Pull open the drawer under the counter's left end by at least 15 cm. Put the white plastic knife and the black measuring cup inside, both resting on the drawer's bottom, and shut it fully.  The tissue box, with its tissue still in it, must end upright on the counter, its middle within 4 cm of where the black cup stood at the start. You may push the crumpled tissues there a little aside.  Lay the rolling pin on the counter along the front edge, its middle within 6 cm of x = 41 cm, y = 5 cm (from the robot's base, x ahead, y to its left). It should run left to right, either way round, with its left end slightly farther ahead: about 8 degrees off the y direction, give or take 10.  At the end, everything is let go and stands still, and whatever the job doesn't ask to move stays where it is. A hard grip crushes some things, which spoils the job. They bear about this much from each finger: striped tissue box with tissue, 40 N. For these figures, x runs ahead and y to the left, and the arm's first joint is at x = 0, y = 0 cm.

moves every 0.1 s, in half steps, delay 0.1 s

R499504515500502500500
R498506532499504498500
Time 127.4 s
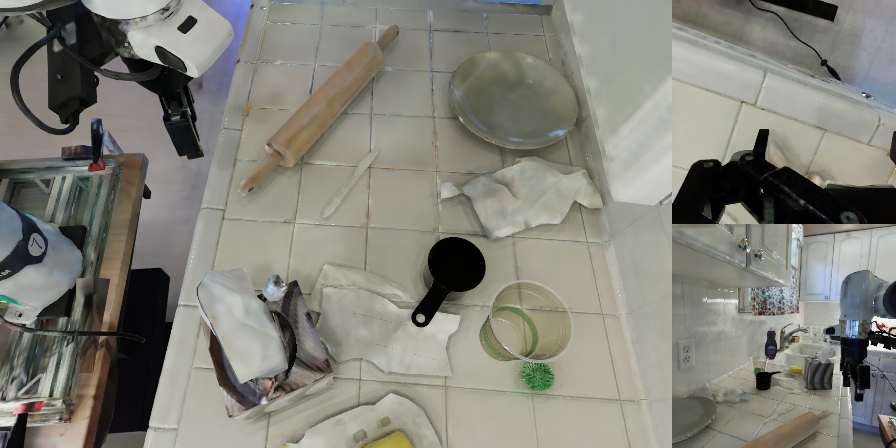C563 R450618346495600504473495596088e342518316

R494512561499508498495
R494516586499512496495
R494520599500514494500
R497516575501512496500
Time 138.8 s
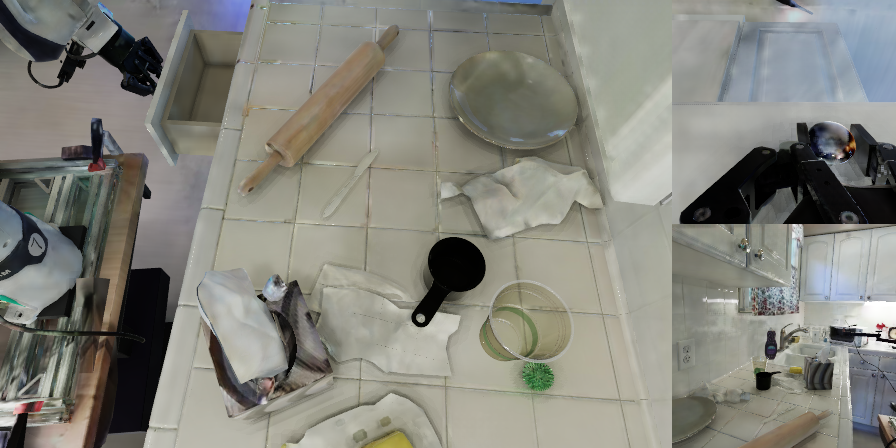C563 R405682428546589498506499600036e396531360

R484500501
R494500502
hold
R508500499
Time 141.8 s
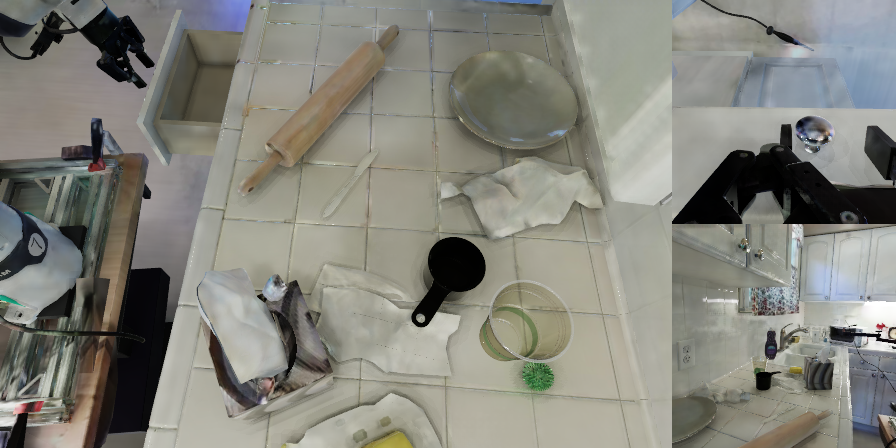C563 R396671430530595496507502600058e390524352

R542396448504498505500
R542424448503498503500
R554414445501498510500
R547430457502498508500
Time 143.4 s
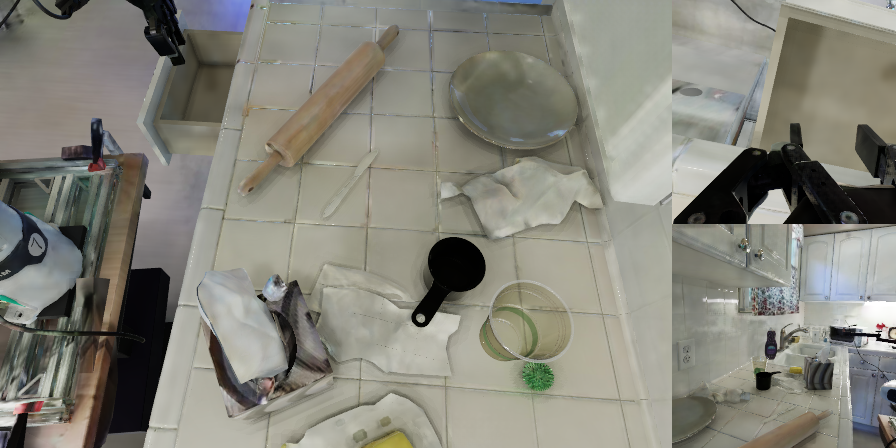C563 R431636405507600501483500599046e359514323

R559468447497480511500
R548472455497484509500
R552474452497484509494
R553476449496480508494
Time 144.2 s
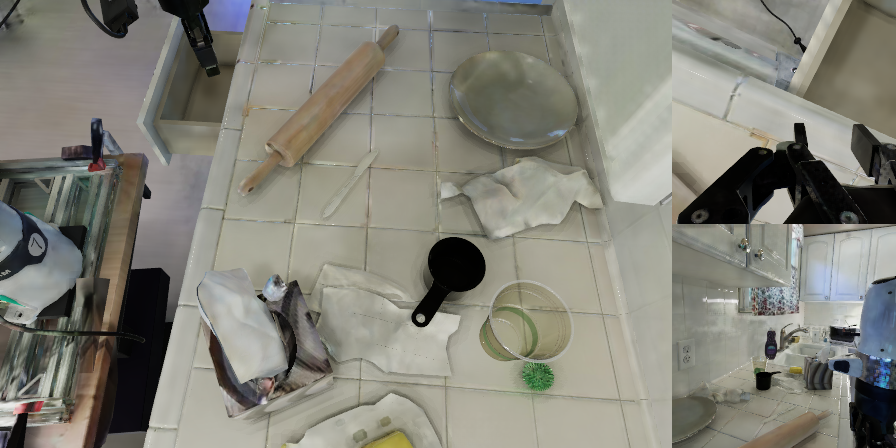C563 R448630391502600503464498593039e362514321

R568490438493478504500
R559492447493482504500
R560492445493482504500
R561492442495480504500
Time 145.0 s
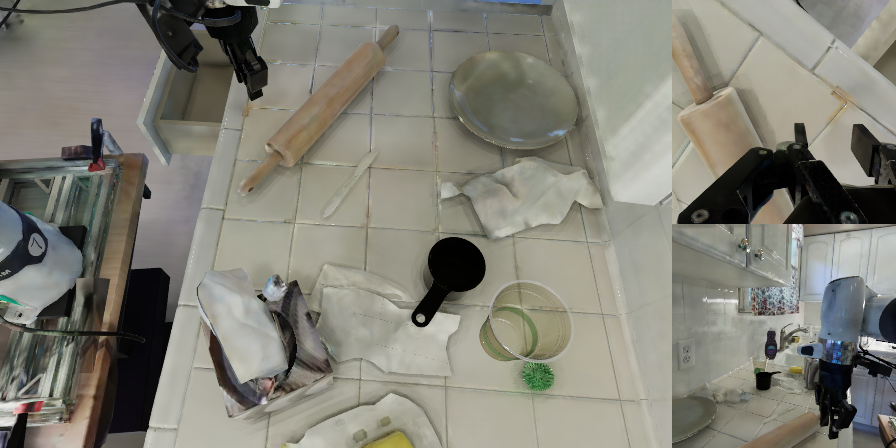C563 R467627375502600503445499584039e370514321

R570492437493476504500
R558494445493482504500
R559496443496482506500
R563496442496480506500
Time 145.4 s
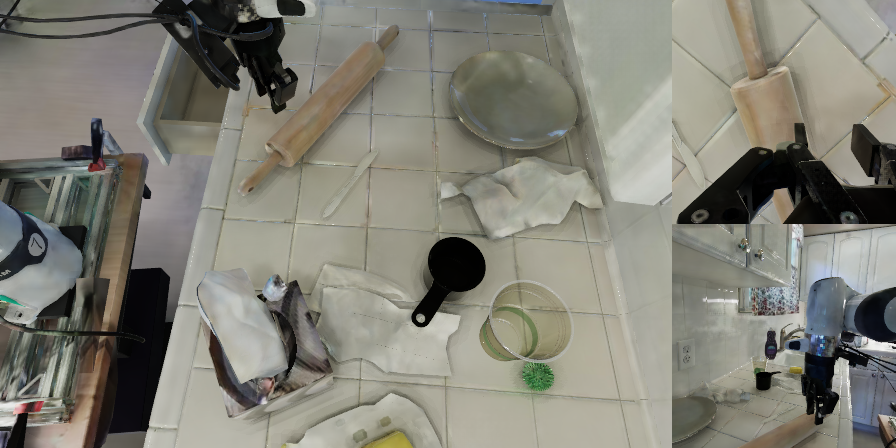C563 R476626368502600502438500578039e374514322

R569496435496478506500
R556496446493482504500
R558506445493482504500
R560514445494482506500
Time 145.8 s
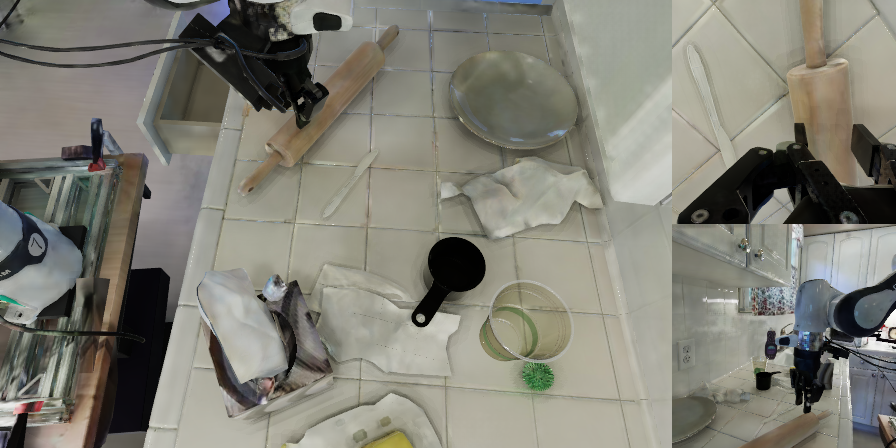C563 R485626360502600502430500571039e379514323

R569520440496482506500
R554518451496486506500
R554528453496488506500
R550532461497490503500
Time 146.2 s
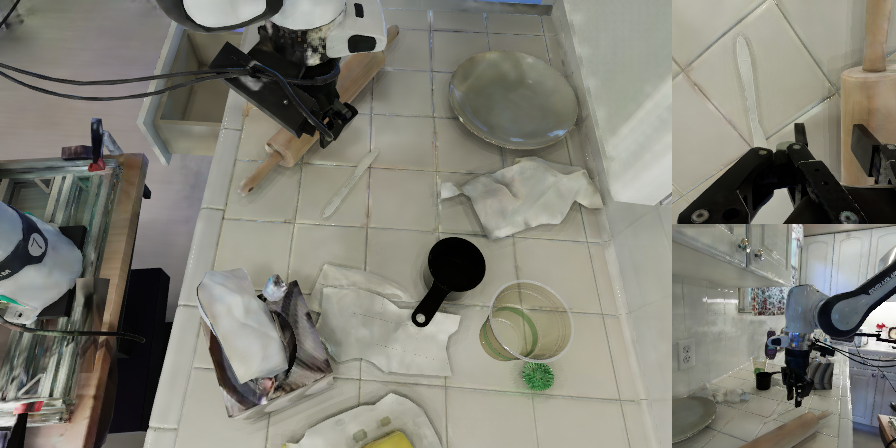C563 R493628352501600501424500565039e386516324

R551534462497490503500
R550534465499492503500
R543528471499494503500
R537524478
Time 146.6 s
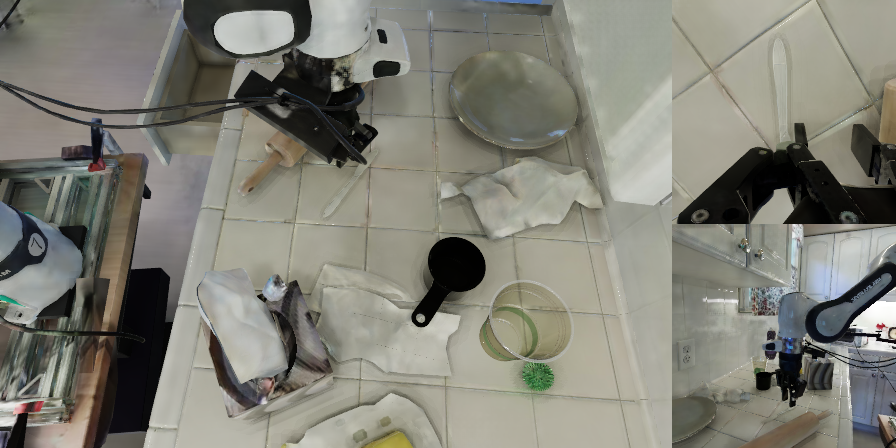C563 R499633347500600500421500561039e392517325

R530520484500498500500
R525518488
R522516489502498499500
R522514489
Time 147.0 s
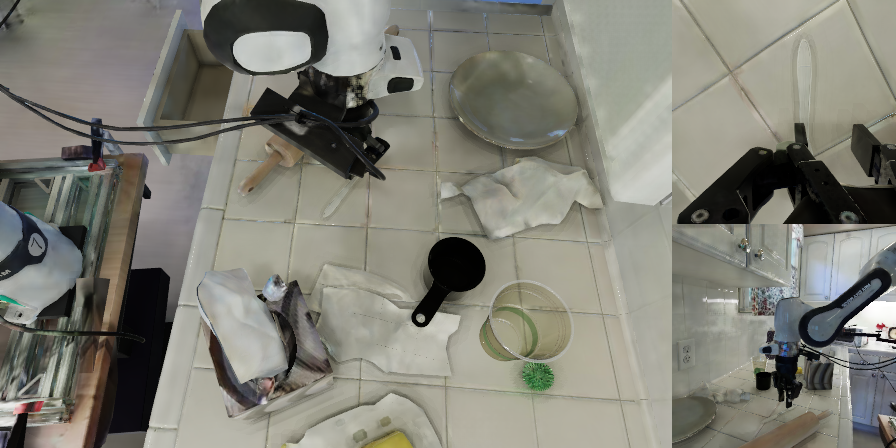C563 R502636344500600499420501560039e396519326

R522512489
R520512491
R517510494
R514508498
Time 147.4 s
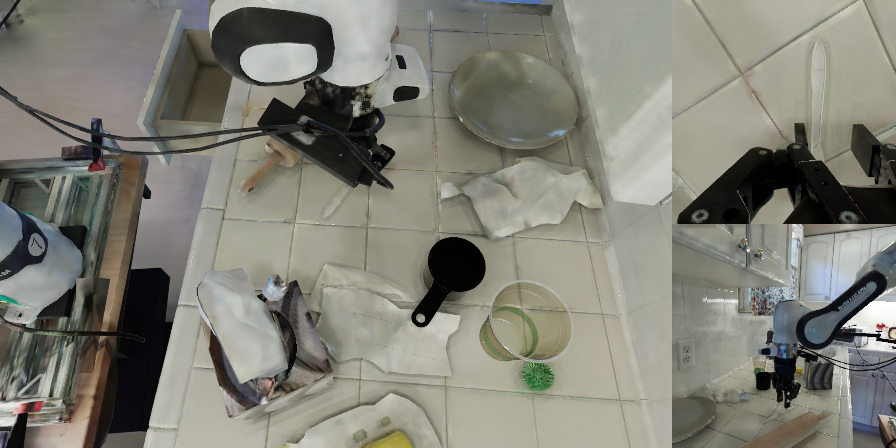C563 R504638342500600499419501559039e398519326

R510504499
R509502501
R509500501
R508500499
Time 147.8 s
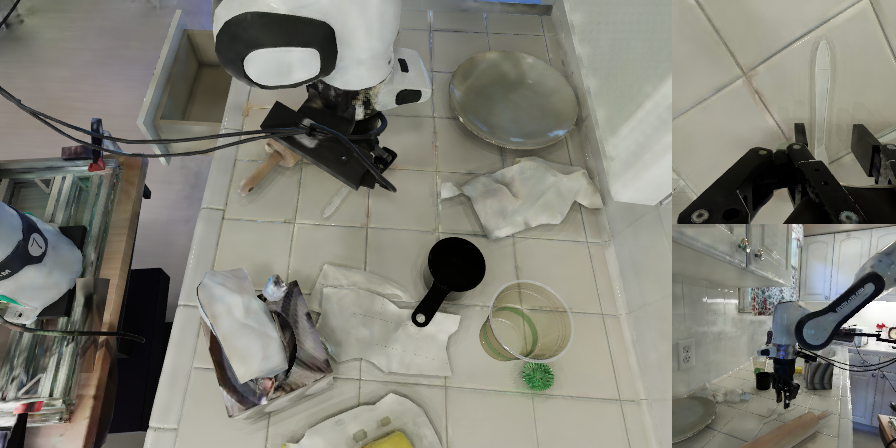C563 R504639342500600499419501559039e399520326

R508502499
R504502499
hold
hold
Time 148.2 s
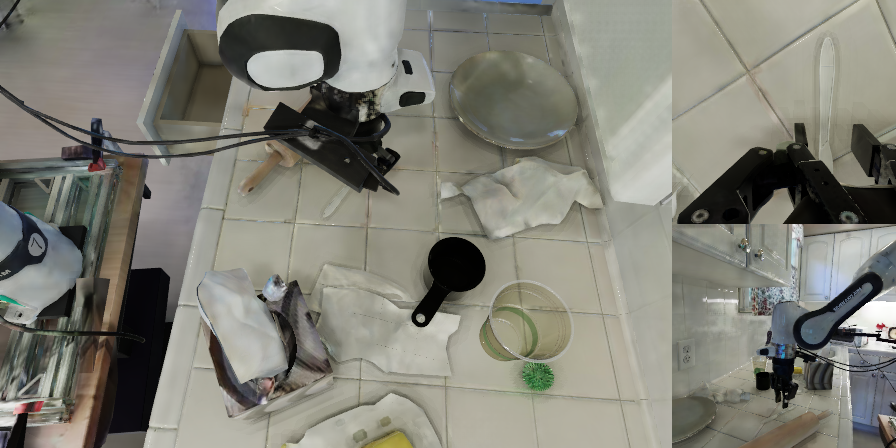C563 R505639342500600500419500559039e399520326

hold
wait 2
R497514503500494500500
R497530505500492500500
R497540505500492500500
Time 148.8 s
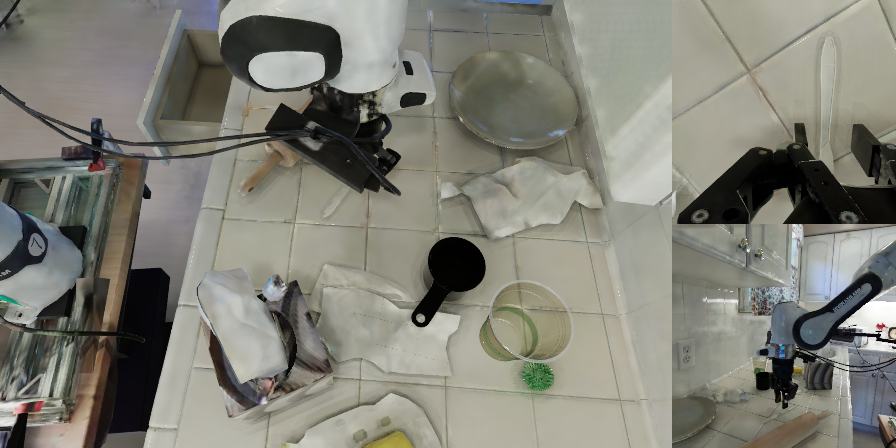C563 R506640342500600500418500558039e401520326

R498548507
R496540508
R494530506
R494516506
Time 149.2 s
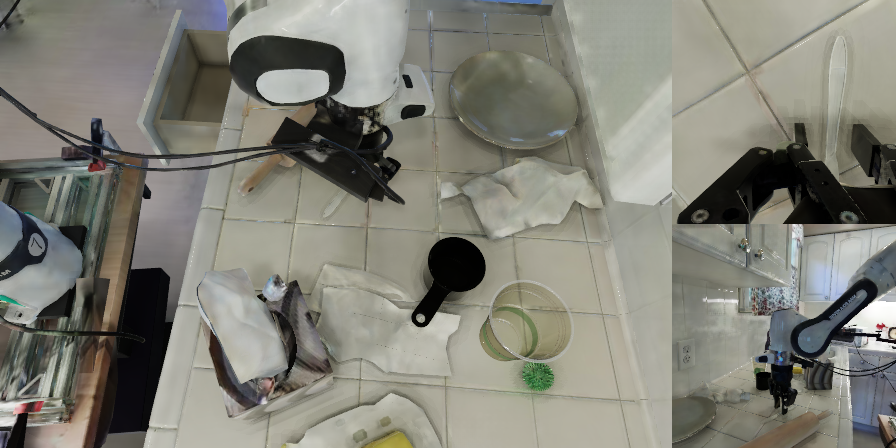C563 R506645342499600500417500556039e403522327

R494508506
R494504506
R492502507
R492502507
R492502507
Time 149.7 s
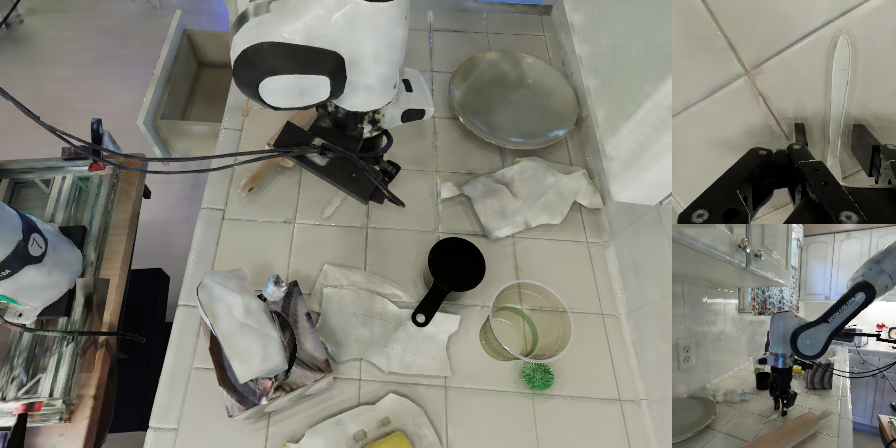C563 R506646342499600500417500556039e404522327

R491502505500500500460
R492500502500500500460
R492500501500500500463
R493502498500500500472
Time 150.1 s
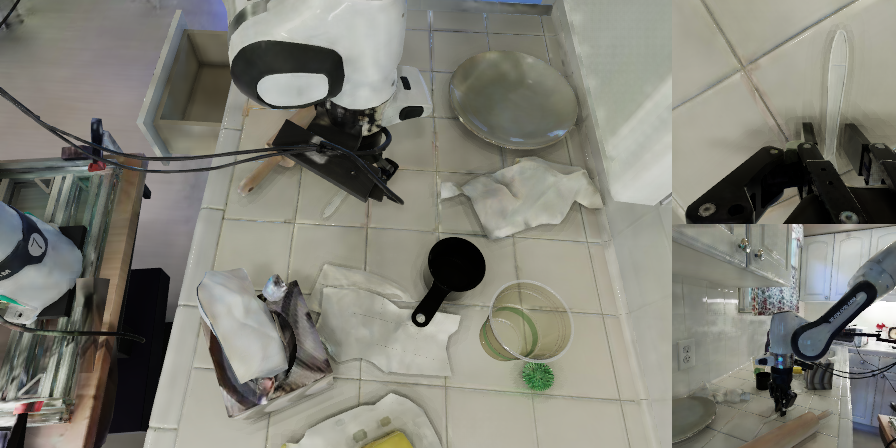C563 R506646343500600500417500556023e404522327

R497504497500500500481
R499504496500500500490
R499504496498500501492
R499504496498500501492
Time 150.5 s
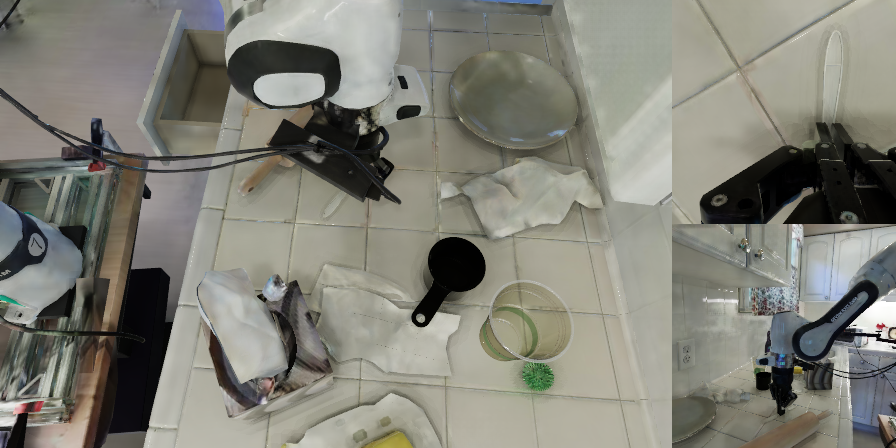C563 R505646343500600500417500556008e403522327

R499504496498500501492
R499504496
R499504496
R499504496
R499504496
R499486496
R499470496
R499446496
R499424496
R499426498
R502438499
R502456499
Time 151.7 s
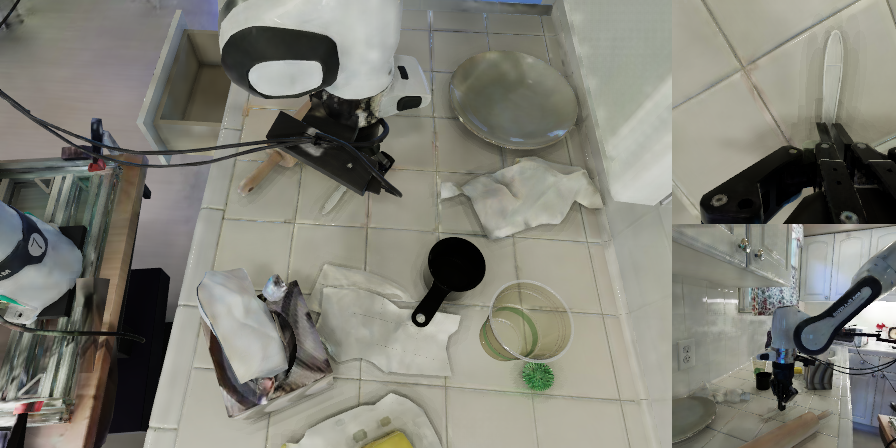C563 R505641343501600500417500555008e401520327

R502468499
R504474499
R504476499
R504476501
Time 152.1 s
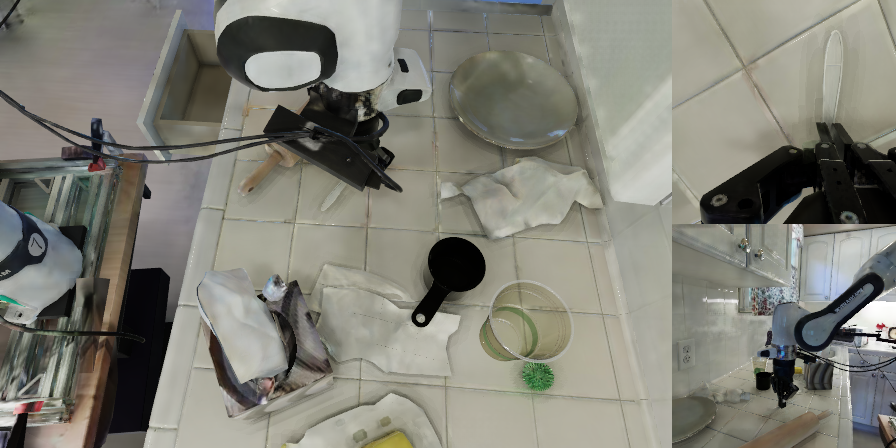C563 R505639343500600500417500555008e399520326

R504482501
R503488501
hold
hold
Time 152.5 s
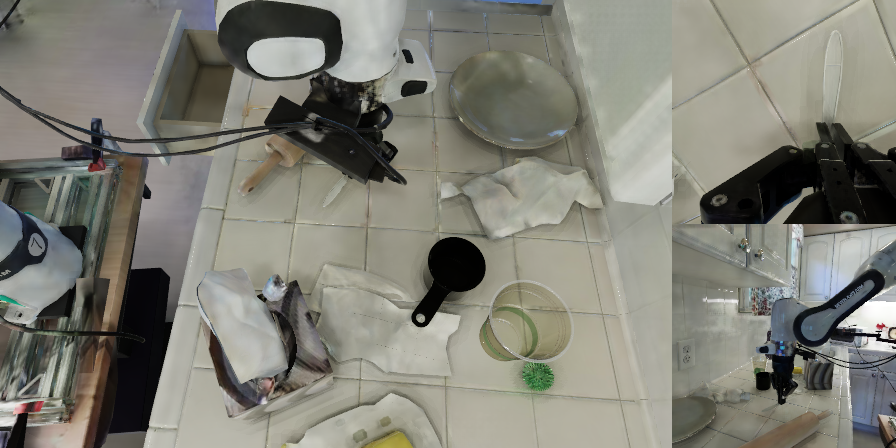C563 R505636343500600500417500556008e399520326

R500504500
R500504500
R500504500
R500504500
R500504500
R500504500
hold
R500504500
R492498507500506500492
R485492513500510500492
R468474531502524499492
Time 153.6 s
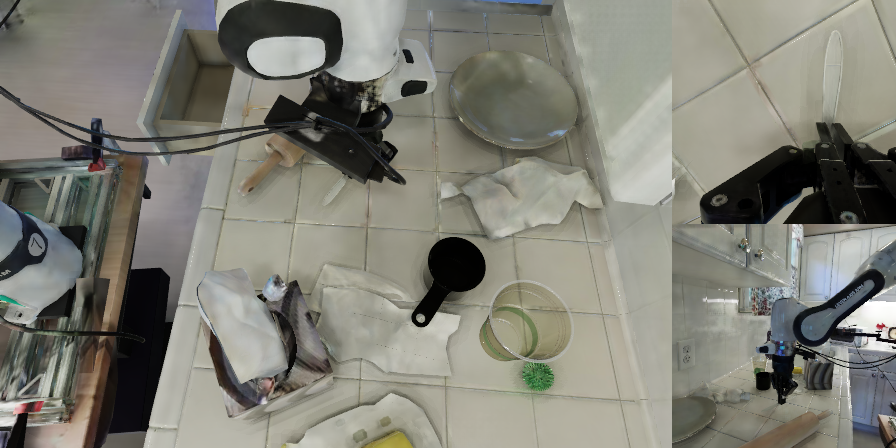C563 R505636343500600499418500557008e398519326

R448458548502534499492
R434446561502542499492
R423442567500546500492
R434454549499536498492
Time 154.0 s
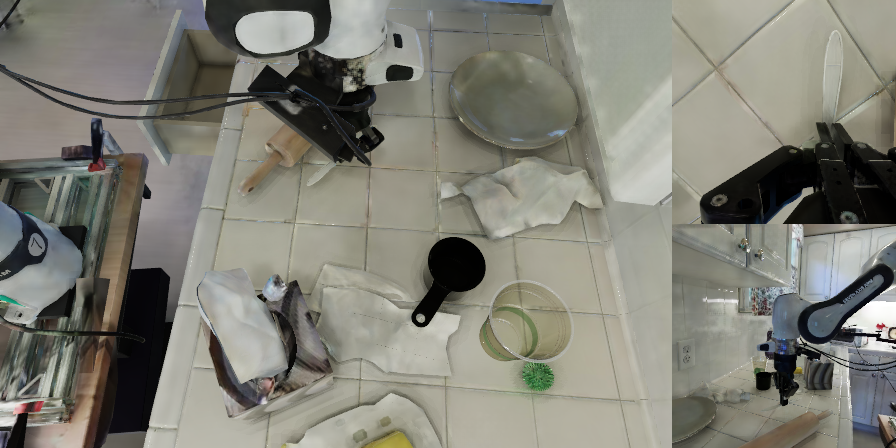C563 R500632350499600500429500570008e394518326

R431466548499536498492
R429474548501542497492
R441482538502532499492
R437486546500536500492
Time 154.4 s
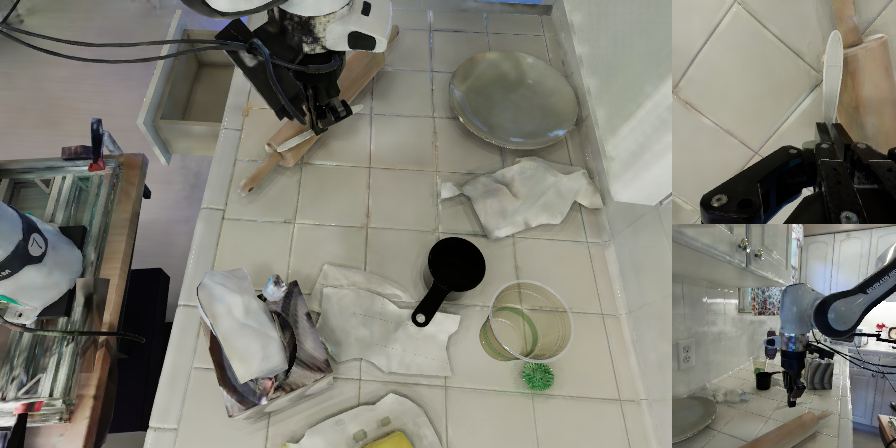C563 R492628358499600500444500583008e387516325

R433490551500540500492
R444492541500532500492
R437492546499534498492
R434492549501540497492
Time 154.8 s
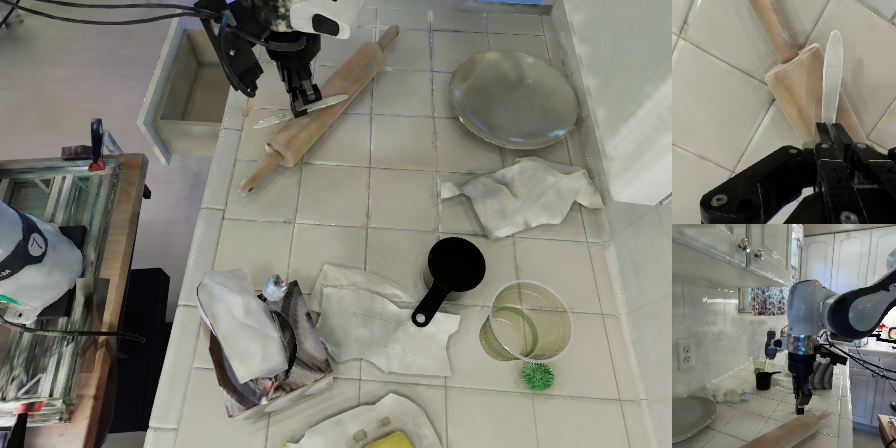C563 R485627365499600499460500592008e382515325

R445492539501532497492
R439492545501536497492
R437492552501540497492
R448494542501532497492
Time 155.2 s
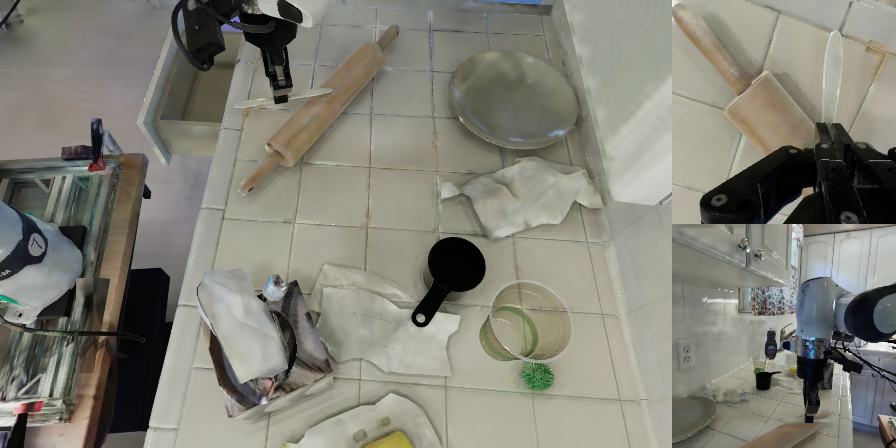C563 R477627372499600499477501597008e378514325

R442494548503536497492
R436494554503542497492
R447494544504534499492
R441494553506536498492
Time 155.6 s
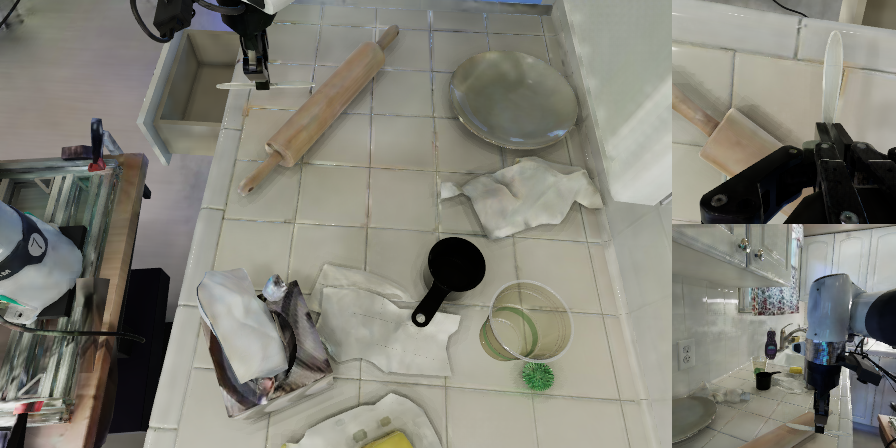C563 R470627379499600498496502600008e374514325

R436494556506542498492
R448494546506534498492
R439498553506536498492
R434502557506540500492
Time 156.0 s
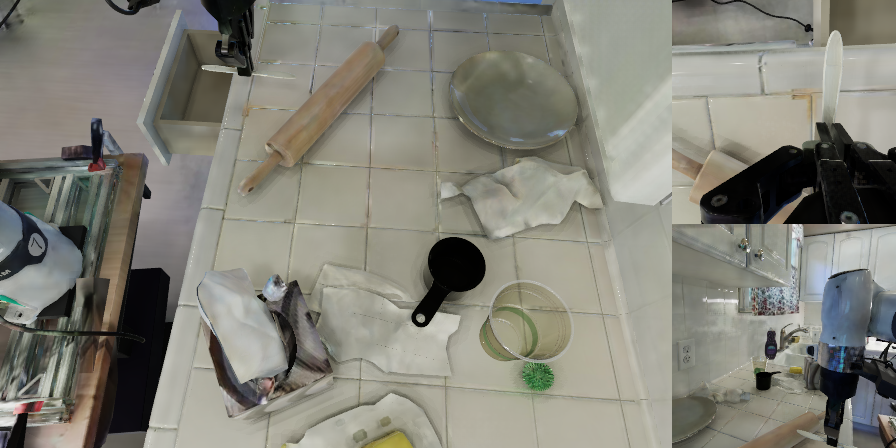C563 R462627386500600497514503599008e371514325

R445502550506534500492
R439508553506536500492
R436514556506540498492
R445512550508536498492
